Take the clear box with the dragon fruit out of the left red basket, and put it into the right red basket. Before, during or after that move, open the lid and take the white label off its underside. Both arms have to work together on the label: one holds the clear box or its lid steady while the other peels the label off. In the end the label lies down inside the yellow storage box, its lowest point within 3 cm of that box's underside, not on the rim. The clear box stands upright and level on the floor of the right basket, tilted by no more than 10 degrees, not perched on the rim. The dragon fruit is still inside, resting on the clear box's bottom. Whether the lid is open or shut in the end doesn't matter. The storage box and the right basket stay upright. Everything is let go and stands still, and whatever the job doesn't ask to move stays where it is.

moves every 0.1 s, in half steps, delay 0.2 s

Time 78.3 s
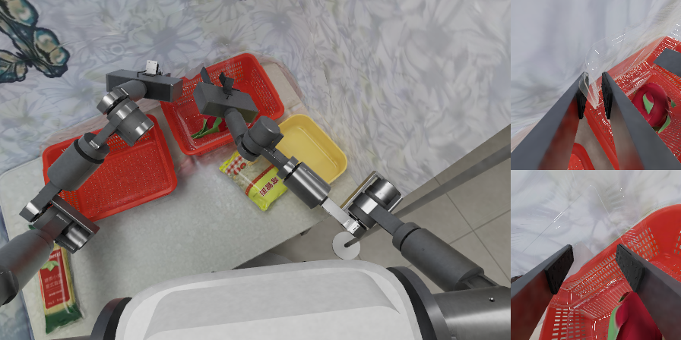C569 R469710406466528590579560512054e562699292 L436704399509570571599503484016e382687293

R485506492469506523507e493478525
R485506494471506523500
R485506492471506525506
R483504492469506525500
R483500492470504519500e494472532
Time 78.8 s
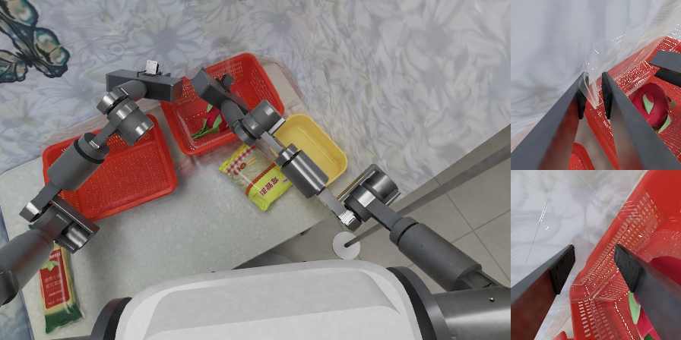C569 R466712405463544582564576488049e559694296 L436704399509570571599503484016e382687293

R483494492472502515500e500470538
R481484492475500509500
R479480492475498507500
R475478489475496507500
R477478489475496507500
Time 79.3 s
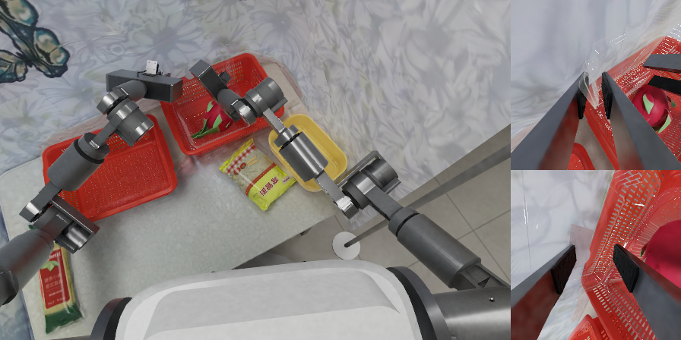C569 R461712402458559569552578465048e556686302 L436704399509570571599503484016e382687293

R477476489473496507500e490450537
R477476491475496507500e490448537
R488484497487498505500
R498494500
hold
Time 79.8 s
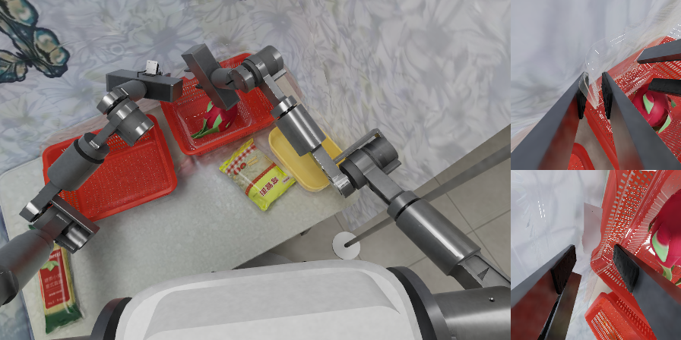C569 R456706400452570553549572450048e552675310 L436704399509570571599503484016e382687293

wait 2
R493508505500500500505
R487516511
R485516510500500500490
R485516508500500500495
R489514507
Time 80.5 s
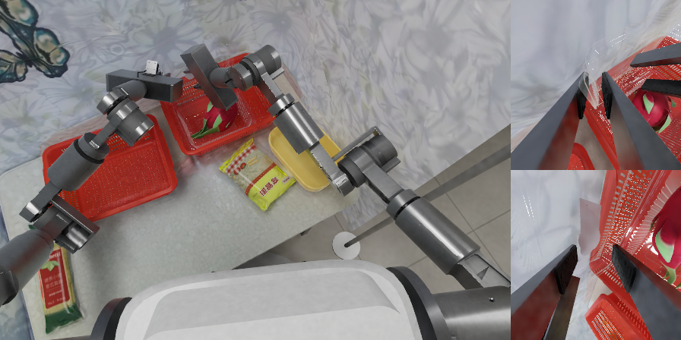C569 R454709401452571552549571449041e551673311 L436704399509570571599503484016e382687293

R493512507
R493508507
R493508505
R496504502
hold
